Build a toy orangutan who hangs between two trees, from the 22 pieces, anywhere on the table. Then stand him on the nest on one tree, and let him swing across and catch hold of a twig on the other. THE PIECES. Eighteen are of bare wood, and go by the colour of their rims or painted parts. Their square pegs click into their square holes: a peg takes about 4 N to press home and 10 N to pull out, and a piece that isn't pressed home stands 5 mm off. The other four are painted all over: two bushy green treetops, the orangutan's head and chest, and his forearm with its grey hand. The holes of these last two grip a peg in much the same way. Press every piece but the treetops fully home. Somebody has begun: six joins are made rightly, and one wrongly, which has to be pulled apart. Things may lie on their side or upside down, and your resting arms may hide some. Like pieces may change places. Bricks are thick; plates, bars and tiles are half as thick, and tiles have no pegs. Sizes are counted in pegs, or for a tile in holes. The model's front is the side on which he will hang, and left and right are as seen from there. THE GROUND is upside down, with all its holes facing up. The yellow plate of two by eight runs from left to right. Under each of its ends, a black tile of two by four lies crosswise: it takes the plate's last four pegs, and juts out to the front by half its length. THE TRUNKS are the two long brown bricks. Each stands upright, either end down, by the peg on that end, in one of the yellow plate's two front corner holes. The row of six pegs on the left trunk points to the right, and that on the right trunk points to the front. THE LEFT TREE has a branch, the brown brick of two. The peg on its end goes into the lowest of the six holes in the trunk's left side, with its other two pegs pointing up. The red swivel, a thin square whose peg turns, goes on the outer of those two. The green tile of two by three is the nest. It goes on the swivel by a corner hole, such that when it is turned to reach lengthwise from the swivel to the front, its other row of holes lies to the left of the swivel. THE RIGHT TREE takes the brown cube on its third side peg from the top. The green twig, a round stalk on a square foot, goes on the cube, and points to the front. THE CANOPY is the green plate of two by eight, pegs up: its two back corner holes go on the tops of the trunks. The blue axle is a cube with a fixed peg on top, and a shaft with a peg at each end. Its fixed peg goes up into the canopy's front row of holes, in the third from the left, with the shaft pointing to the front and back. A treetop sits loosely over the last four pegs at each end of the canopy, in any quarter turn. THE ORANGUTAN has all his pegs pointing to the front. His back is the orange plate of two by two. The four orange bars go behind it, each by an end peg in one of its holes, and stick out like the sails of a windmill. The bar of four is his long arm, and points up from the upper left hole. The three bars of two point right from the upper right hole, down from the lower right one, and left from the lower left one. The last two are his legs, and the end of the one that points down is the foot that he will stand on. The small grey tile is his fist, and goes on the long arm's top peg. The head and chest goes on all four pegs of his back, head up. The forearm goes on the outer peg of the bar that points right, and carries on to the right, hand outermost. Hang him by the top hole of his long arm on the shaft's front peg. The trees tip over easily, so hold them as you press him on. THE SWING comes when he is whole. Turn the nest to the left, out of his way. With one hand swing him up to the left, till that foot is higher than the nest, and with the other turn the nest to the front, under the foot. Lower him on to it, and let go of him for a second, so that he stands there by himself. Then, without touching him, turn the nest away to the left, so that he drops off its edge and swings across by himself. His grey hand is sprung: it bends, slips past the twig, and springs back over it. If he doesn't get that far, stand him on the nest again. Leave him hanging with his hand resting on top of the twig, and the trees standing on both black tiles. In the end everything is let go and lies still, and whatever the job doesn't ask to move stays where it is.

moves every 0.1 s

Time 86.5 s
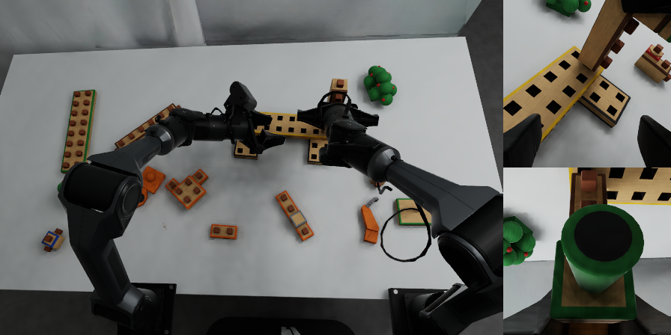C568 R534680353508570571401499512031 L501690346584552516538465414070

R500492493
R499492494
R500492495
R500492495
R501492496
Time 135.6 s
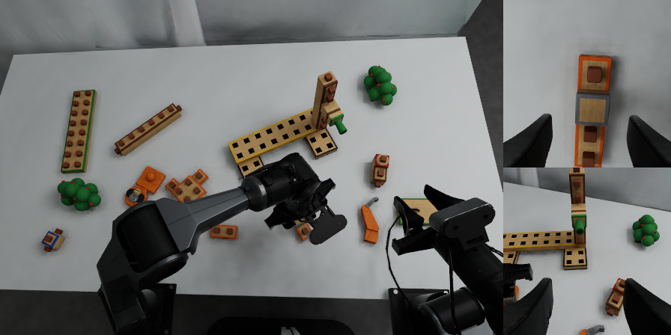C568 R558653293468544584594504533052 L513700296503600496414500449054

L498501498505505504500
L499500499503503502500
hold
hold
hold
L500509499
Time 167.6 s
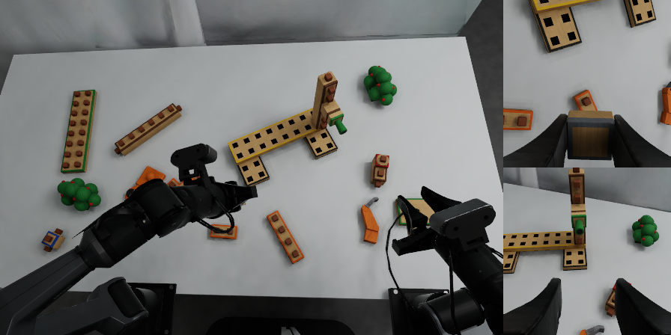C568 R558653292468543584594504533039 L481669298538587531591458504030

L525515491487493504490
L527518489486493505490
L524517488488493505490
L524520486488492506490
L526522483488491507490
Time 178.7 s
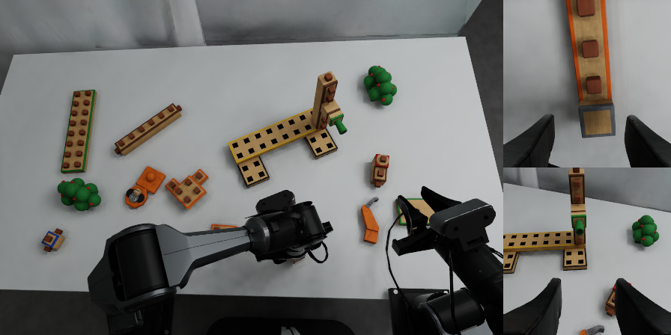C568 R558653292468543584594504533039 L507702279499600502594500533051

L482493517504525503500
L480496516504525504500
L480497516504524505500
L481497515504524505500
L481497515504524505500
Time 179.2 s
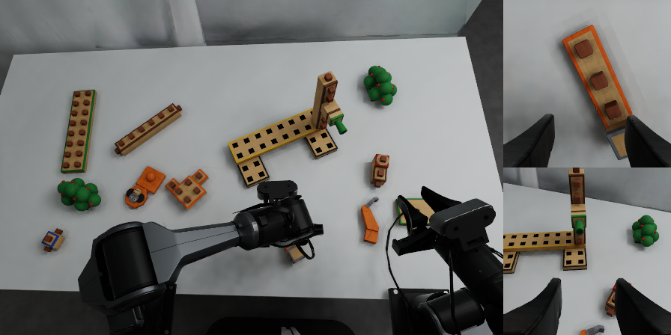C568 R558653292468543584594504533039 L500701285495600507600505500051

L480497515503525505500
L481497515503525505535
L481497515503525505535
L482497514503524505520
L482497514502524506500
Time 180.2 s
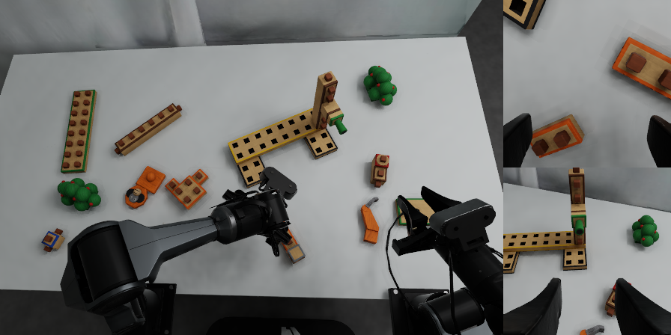C568 R558653292468543584594504533039 L486700294485598515576521438085

L482497511501524507500
L482497511501525507500
L482497511500524507500
L482497511500524507500
L483497510500524508500
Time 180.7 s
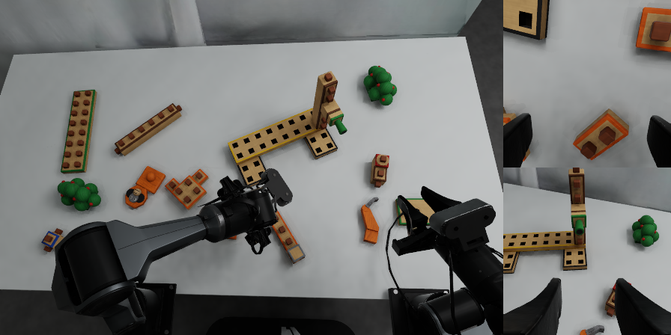C568 R558653292468543584594504533039 L479700298481596518549526417085

L483497510500524508500
L483497510499523508500
L482497509499523508500
L482497509499523509500
L482497508499523509500
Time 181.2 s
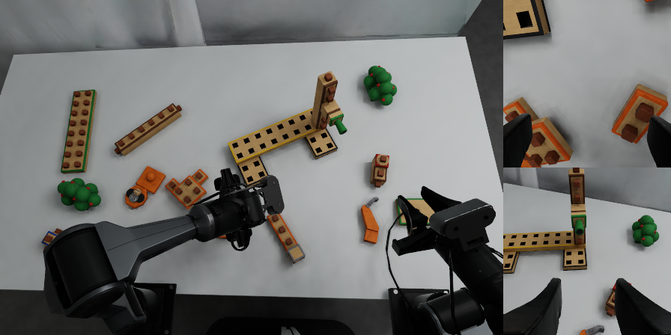C568 R558653292468543584594504533039 L472699301476594522517527405085

L482498508498523509500
L482498507498523509500
L483498507498523509500
L483497507498523510500
L483497507497523510500
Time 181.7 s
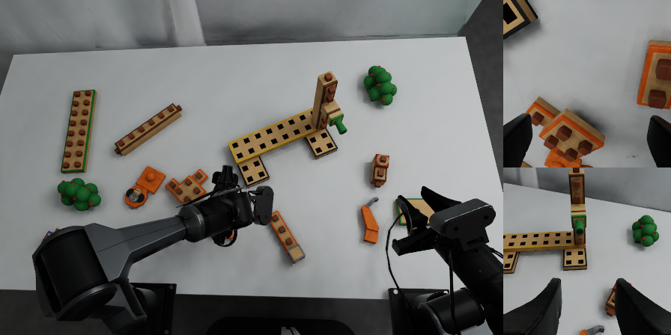C568 R558653292468543584594504533039 L466699304471592527484523404085

L482497506497523510500
L482498506497523510500
L482498505497523510500
L482498505496522510500
L483498505496522511500
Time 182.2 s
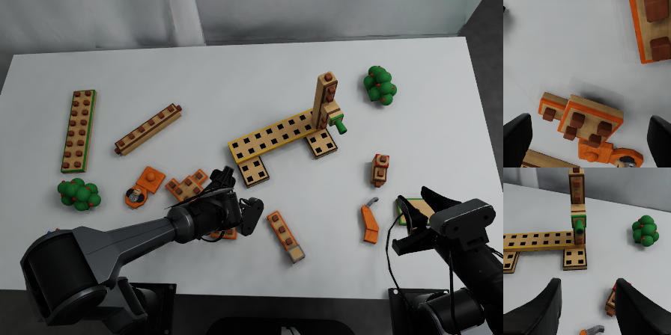C568 R558653292468543584594504533039 L459698305468590530453513413085

L483498504496522511500
L488498503498516508500
L489501504498511505500
L491503504499508504500
L491504504499508503500
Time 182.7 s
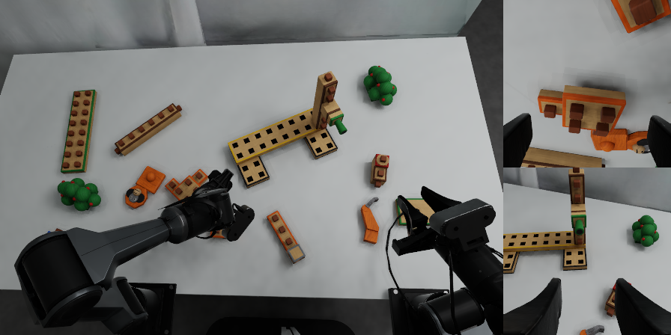C568 R558653292468543584594504533039 L455699307465588533437504423085

L491505504499508504500
L491505504499507504500
L491505503499507504500
L492505502499506503500
L494504501499504502500
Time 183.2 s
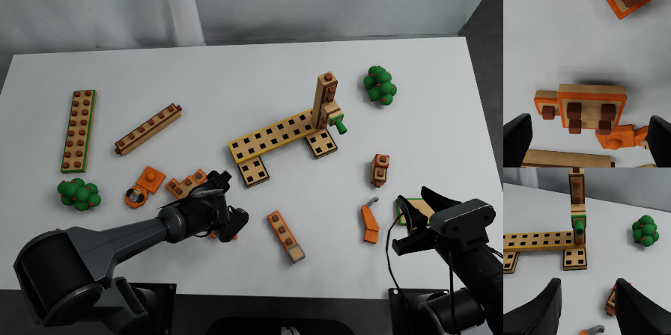C568 R558653292468543584594504533039 L453700308465587535431501428085

L496502501500503502500
L497501501
L497501500
L497502500
L498502500
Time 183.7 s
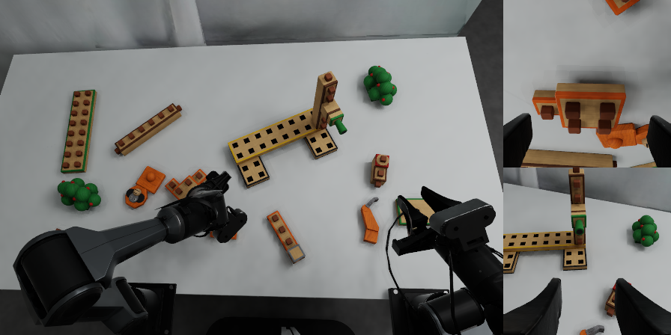C568 R558653292468543584594504533039 L452701308465587535429500429085

L499501500
hold
hold
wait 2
L496508503
L494514506
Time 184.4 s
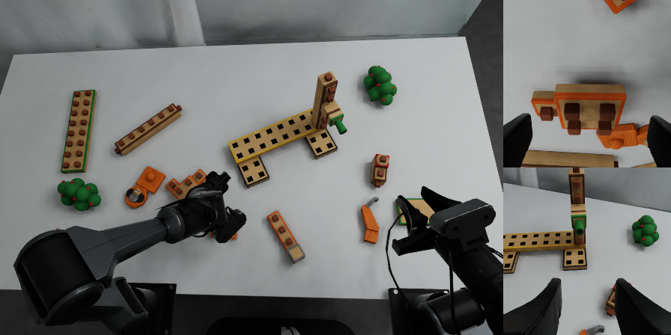C568 R558653292468543584594504533039 L451702309465586536429500430085

L493517507
L495512505
L496510504
L496509504
L496510504
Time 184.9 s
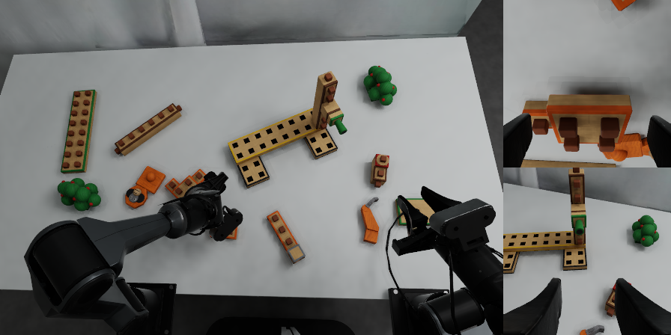C568 R558653292468543584594504533039 L449707311465586536428499430085

L497509504
L497509504
L497508504
L496508503
L497505502
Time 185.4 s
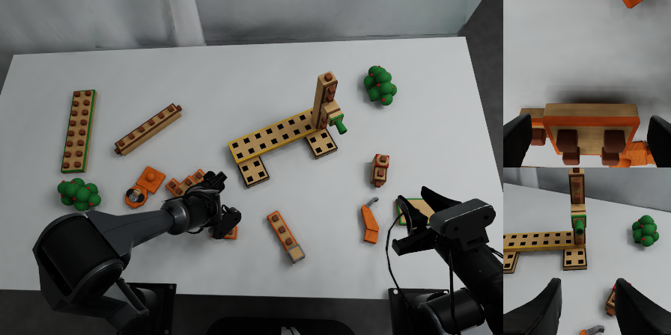C568 R558653292468543584594504533039 L448710312465586536428499430085

L498503501
hold
hold
hold
L499501499500498500460
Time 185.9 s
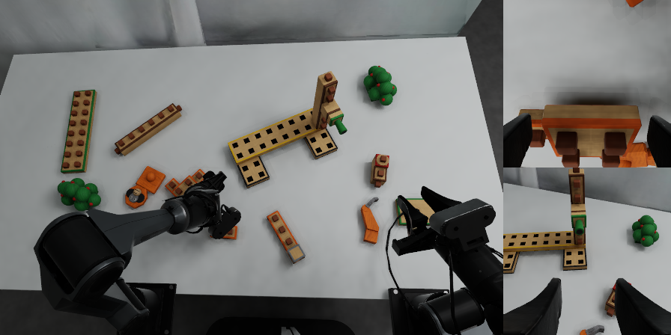C568 R558653292468543584594504533039 L448710313465586536428500430078

L499501499500498500460
L499501500500499500460
L500500500500499500460
L500500500500499500460
L500500500500499500460
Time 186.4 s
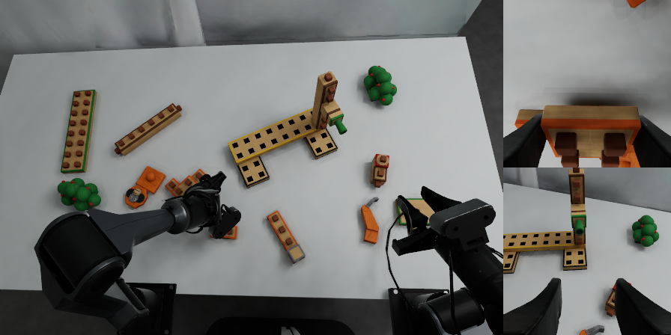C568 R558653292468543584594504533039 L448711313465586536429500430063

hold
hold
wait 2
L501488499500502500490
L503475499500503500490
L513470495500510500490
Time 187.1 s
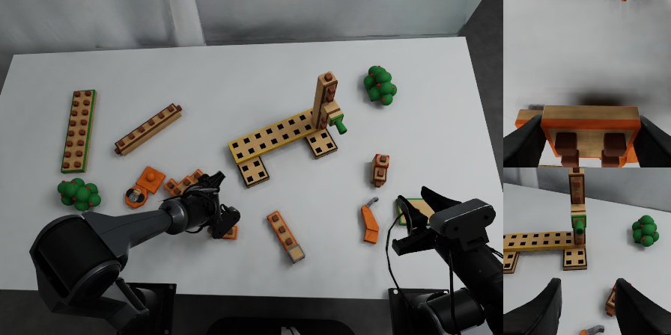C568 R558653292468543584594504533039 L448708312464587535429499430063

L522471492500517499490
L528480488500522499490
L530486487501524499490
L529490485501524499490
L528492483501524499490
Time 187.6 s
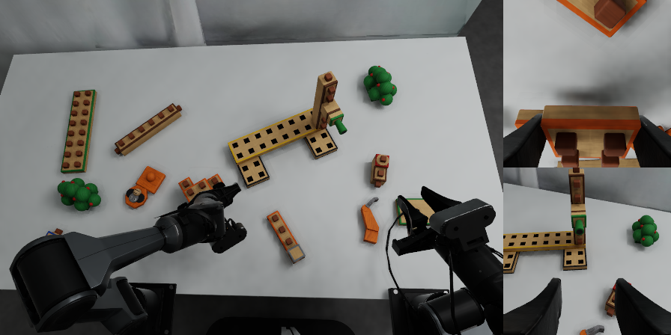C568 R558653292468543584594504533039 L458702306475587542413498451063

L528493483501525498490
L528493482501525498490
L528493482502525498490
L527493481502525499490
L526493480502525498490
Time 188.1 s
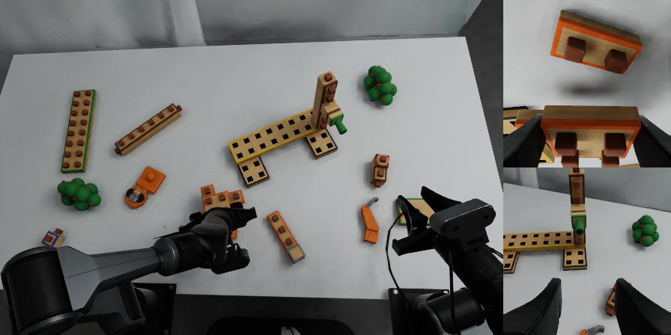C568 R558653292468543584594504533039 L467701298489587547402498480063

L523494480502524498490
L518494485502519498490
L514499490502514499490
L511503493501511499490
L510505493501510498490
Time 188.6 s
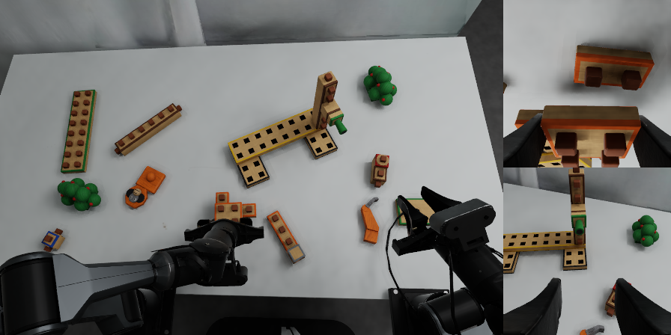C568 R558653292468543584594504533039 L472702293499587549400499500063

L509506494501508498490
L508506494501507499490
L507506495501507499490
L507506495501507499490
L507505495501507499490
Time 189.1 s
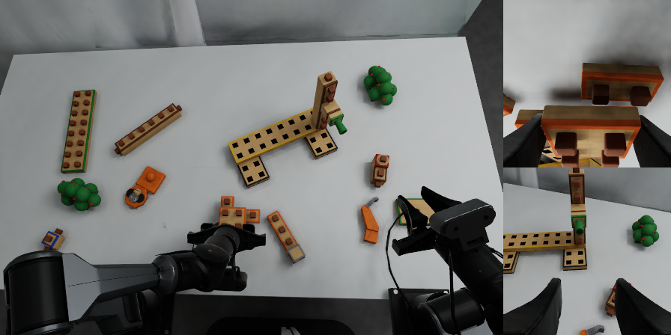C568 R558653292468543584594504533039 L474705291502587550400499506063

L506503496501505499490
L505501497500504499490
L504499498500503499490
L504499498500503499490
L503499498
L503499498500503499490
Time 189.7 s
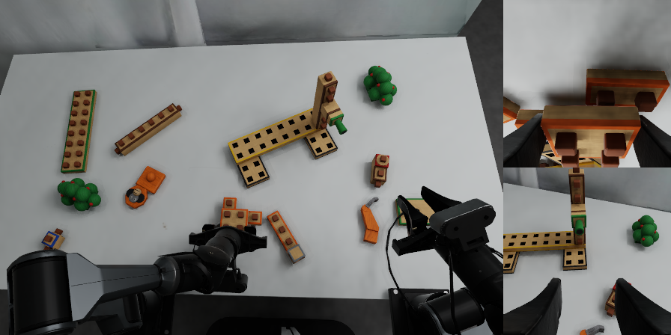C568 R558653292468543584594504533039 L474706290503587549400500508063

L503499499
L502498499
L501498500
hold
hold
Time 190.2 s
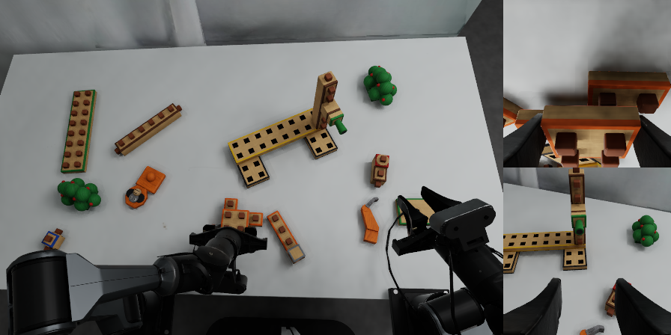C568 R558653292468543584594504533039 L475706290505587549400500510063

hold
hold
hold
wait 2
L500503499
L501505498500501501490
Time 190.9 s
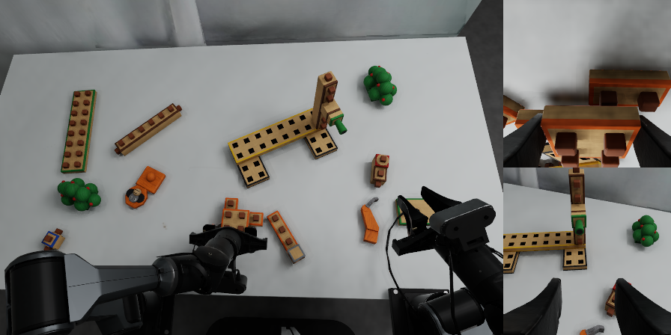C568 R558653292468543584594504533039 L475706290505587550401500511063

L501505498
L500504499
L499504499
L499504499
L499504499
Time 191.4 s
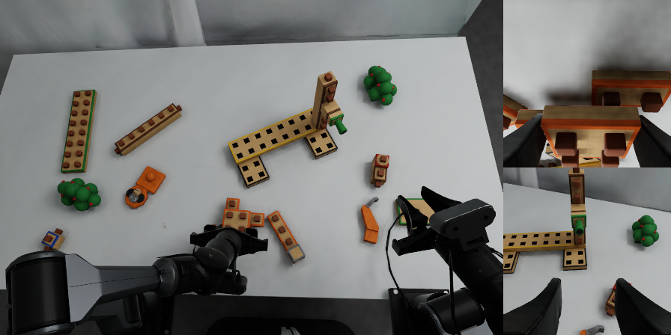C568 R558653292468543584594504533039 L475706290506587550401500512063

L499504499
L499503500
hold
hold
hold
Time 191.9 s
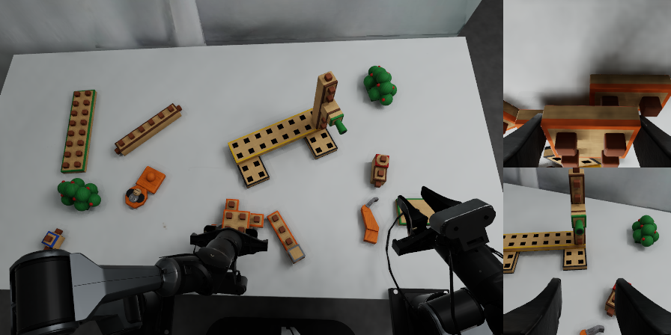C568 R558653292468543584594504533039 L475707290505587550401499511063

hold
L500501500
L500503500
L500504500
L500504499
L499504500
L499504500
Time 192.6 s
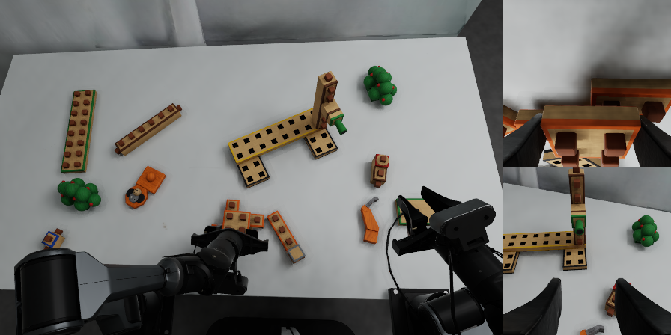C568 R558653292468543584594504533039 L475708290505587549401500511063

L500504500
L500503500
L500503501
L500502502
L500502502
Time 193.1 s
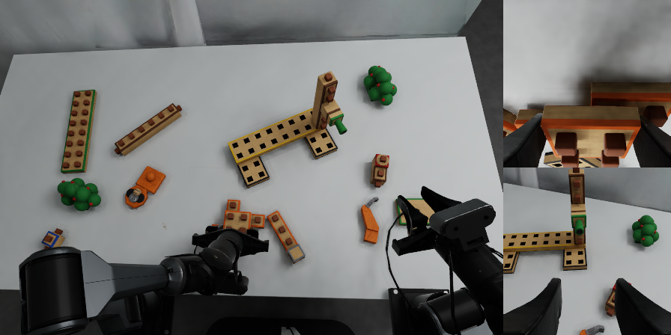C568 R558653292468543584594504533039 L476709290505587550401499512063

L500502502
L500502502
L500502501
hold
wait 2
L499503500
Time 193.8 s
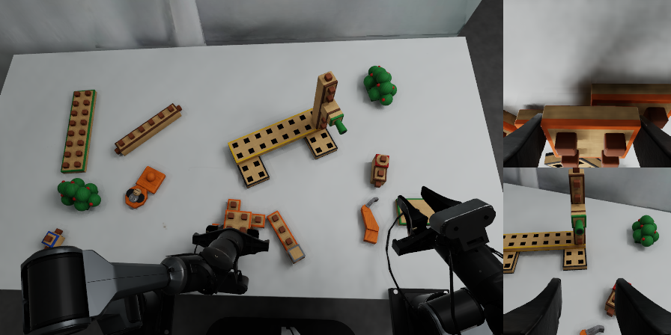C568 R558653292468543584594504533039 L476710290505587550401499512063

L499504500
L497511493497499500490
L495517487493498500490
L493521481490497500490
L492525476488496500490
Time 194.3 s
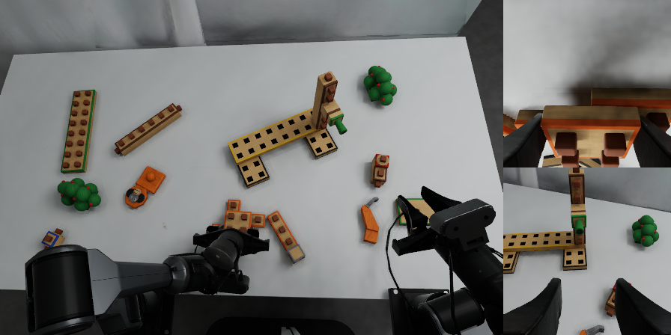C568 R558653292468543584594504533039 L476711290505587550401500511063

L493523477488496499490
L495520478489496498490
L495520478489497498490
L495520478489497498490
L497512486493498498490
L500504494497500499490
L500500498500501499490
L500497502502502500490
L498499501
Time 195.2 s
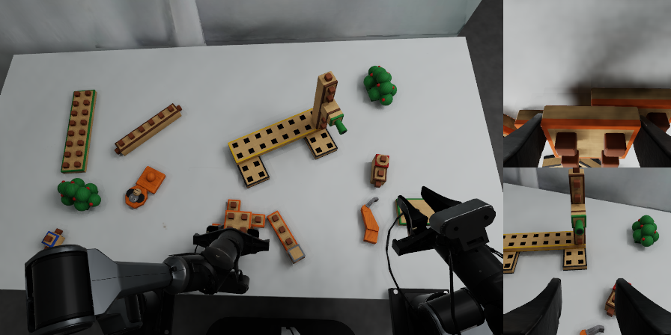C568 R558653292468543584594504533039 L476711290505587550401500511063

L498500500
hold
hold
hold
hold
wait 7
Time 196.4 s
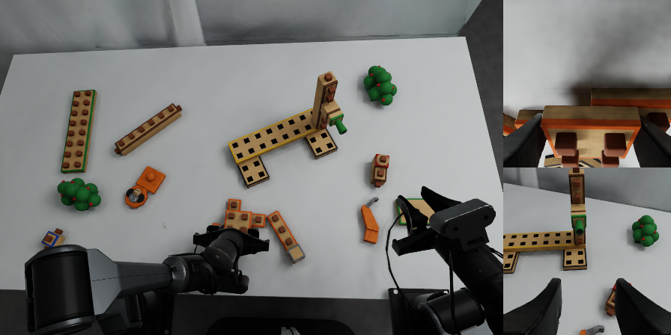C568 R558653292468543584594504533039 L476711291506586550401500512063

R498506502495501501511 L501488501500498500490
R497512504490501501511 L503477503500496500490
R495521506483503502505 L511470508501490500490
R494528507478504503500 L520468514502484499490
R494532506476506503500 L524474515502480498490
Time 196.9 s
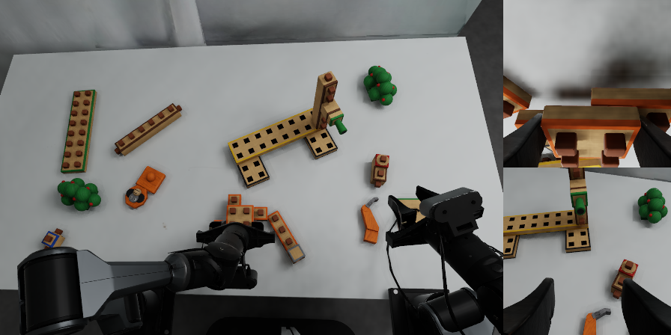C568 R557660294470557576595511530049 L479703293500586550400500501063

R494533505476507503500 L524482513501479499490
R495532503476508502500 L523488510500478500490
R496531502477507501500 L523490508500478500490
R497531500477508500500 L524492505500478499490
R496532498477508500500 L523493503500478499490
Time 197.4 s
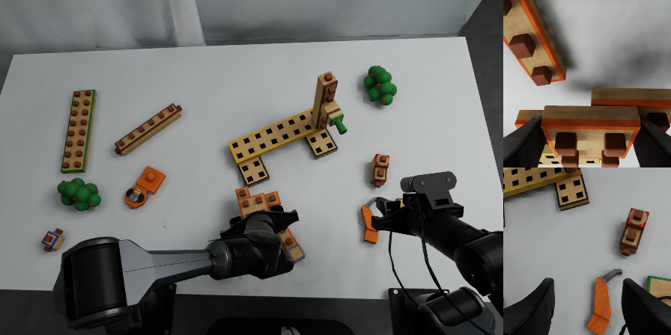C568 R555672295475578557597520515049 L489701297486586548404500472063

R497532497476510499500 L522506500499479500490
R497532495476510499500 L520519499499480500490
R497532493476510498500 L513516498499487500490
R498532491476510497500 L507507498500493500490
R499532490477510496500 L504497499500497500490
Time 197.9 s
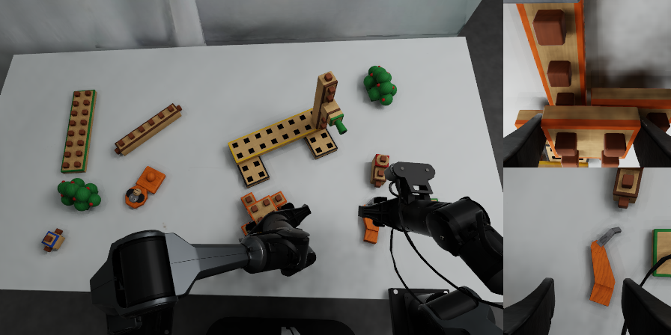C568 R554685294484593532598519495049 L494707296477587544411499455063

R499531488477511496500 L504494500
R500531486477511495500 L504494500
R501529485478511494500 L503495500
R501520488484508496500 L502496500
R501517490488506496500 L501498499
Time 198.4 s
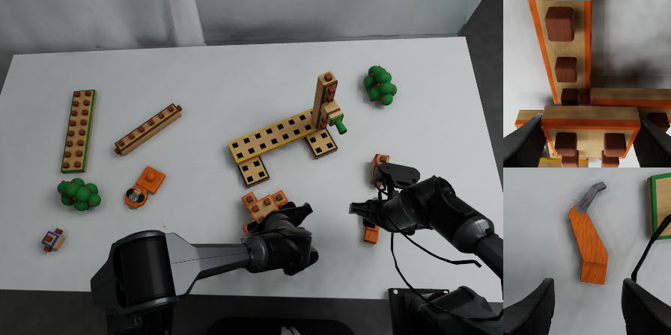C568 R554696290493600507597509479049 L495706297476587544412499453063

R500516491490505497500
R500516492491505497500
R500514492493504498500
R500512493494503498500
R500511494495503498500
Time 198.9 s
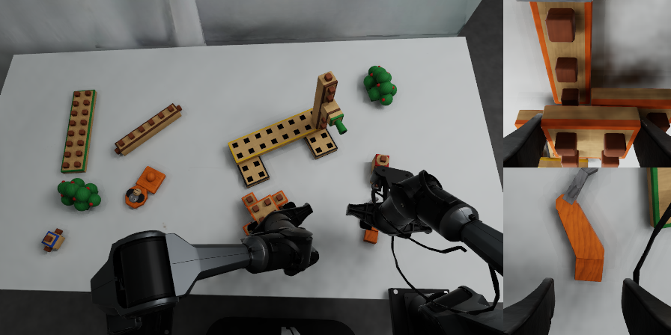C568 R554701288496600498597503474049 L495706296476587544412499453063

R500512493495503498500
R501512493495503499500
R501511493495503499500
R501508493496502499500
R501506493496502499500
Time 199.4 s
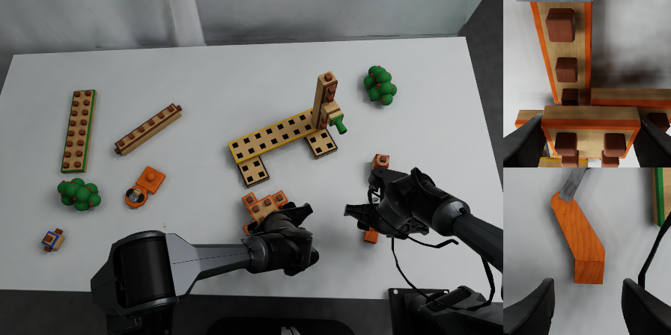C568 R554703288497600495596501472049 L495706296476587544412499453063

R502505494497502499500
R502505494497501499500
R501504494497501500500
R501503495
R501503496
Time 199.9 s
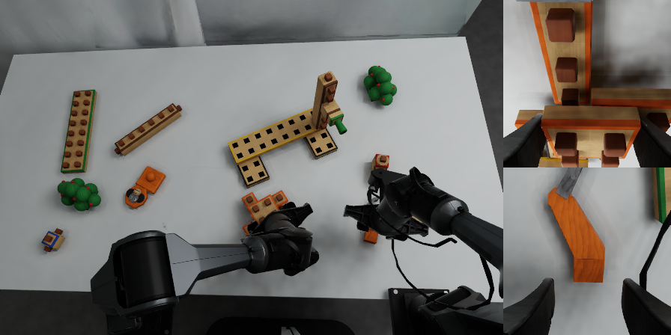C568 R554704287497600493596501471049 L495706296476587544412499453063

R501502497
R501501498
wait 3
L500502499
L500505497500501500490
L500505498
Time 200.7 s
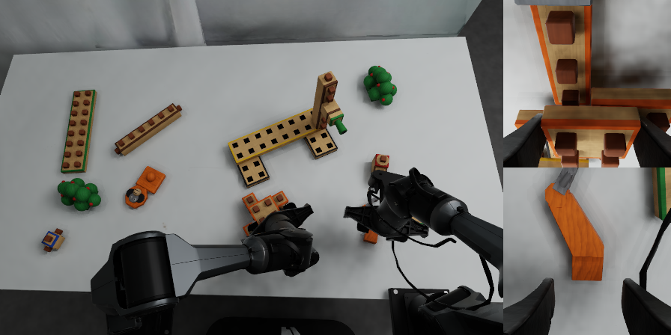C568 R554704286497600492596500471049 L495706296476587544411499454063

L500505498
L499504499
L499504500
L498503500
L498503500
L499503500
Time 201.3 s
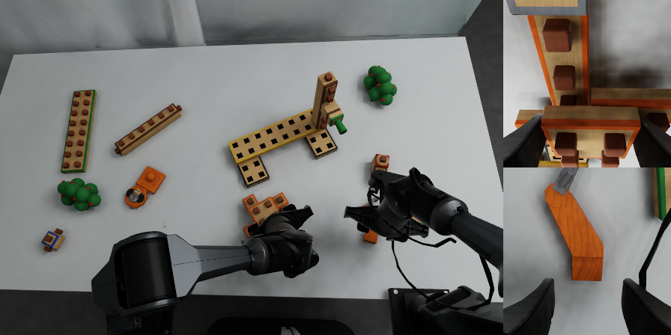C568 R554704286497600492596500471049 L495707295476587543411499454063

L500501501
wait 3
L499502501
L499503501
L499504500
L500505500
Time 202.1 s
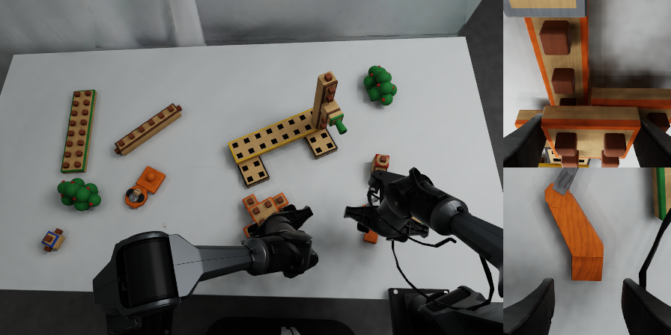C568 R554704286497600492596500471049 L495708296477587544411499454063

L500504500
L500504501
L499504501
L499503501
L500502502
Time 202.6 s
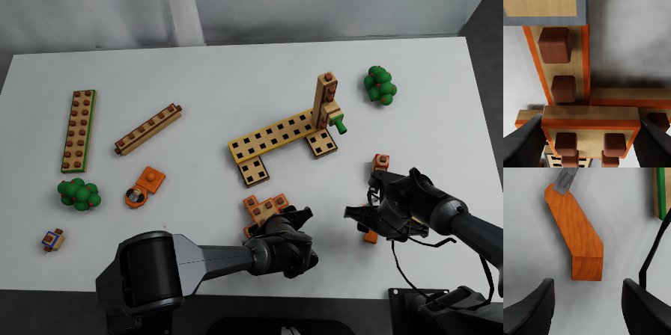C568 R554704286497600492596500471049 L495709296477587544411499454063

L500502503
L500502503
L501502503
L501502503
L501502503
L501502503
L501502503
L501501503
L500501502
hold
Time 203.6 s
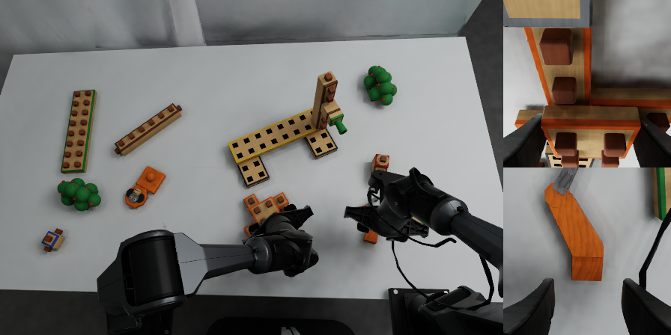C568 R554704286497600492596500471049 L495709296477587544411499454063

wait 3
L500502500
L499504500
L497515492496498501490
L494525485493497501490
L491531478490495502490
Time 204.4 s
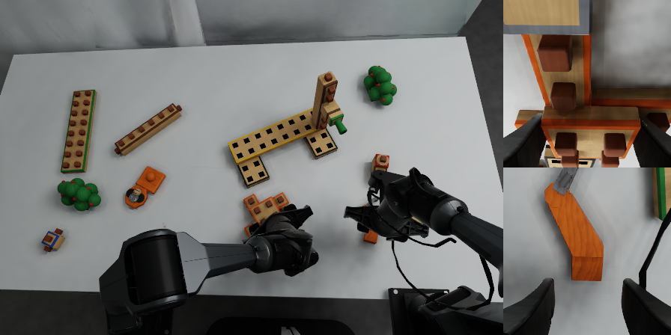C568 R554704286497600492596500471049 L495711297477587544412499453063

L489539472487494502490
L489538473487495502490
L491535474489496502490
L491532475490496501490
L491532475490496501490
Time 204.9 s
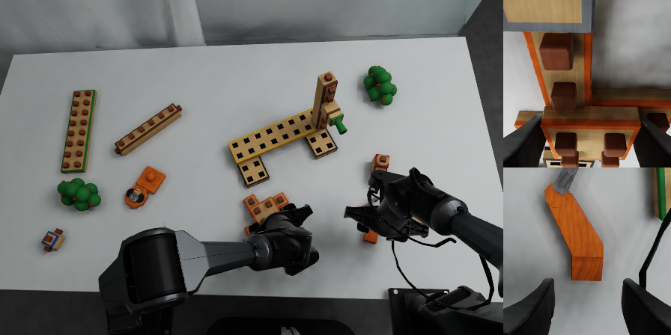C568 R554704286497600492596500471049 L495711297477588542412499453063

L494520485494498501490
L498507494499500500490
L499502498501501501490
L499497502503502501490
L497498501502501502490
L497500500
L498500499
L498500499
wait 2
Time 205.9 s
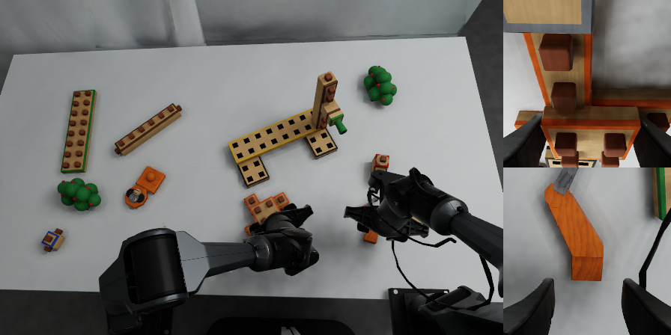C568 R554704286497600492596500471049 L496711297477587543411499454063

L498500499
L498500499
L498500499
L498500499
L498500500
